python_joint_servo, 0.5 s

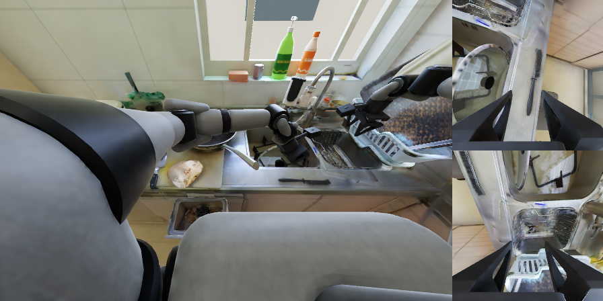R joints -54 78 -41 -87 -7 1 -81, 500 -472 182, 7 -5 -100, 100 -6 7, 59. L joints -63 3 -71 -88 67 50 -10, 397 -233 98, -8 -61 -79, -96 -16 23, 54. Torso joints 557. Base. Camera 64 62 501, 70 0 -72, 0 -100 0
right.servo_j([-0.936, 1.354, -0.710, -1.523, -0.114, 0.009, -1.419])
right.gripper.move(0.059)
left.servo_j([-1.091, 0.052, -1.236, -1.540, 1.167, 0.879, -0.180])
left.gripper.move(0.054)
torso.move(0.557)
base.move(0.000, 0.000, 0.000)

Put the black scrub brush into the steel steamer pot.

right.gripper.move(0.060)
left.servo_j([-1.201, -0.088, -1.445, -1.488, 1.101, 0.844, -0.143])
left.gripper.move(0.055)
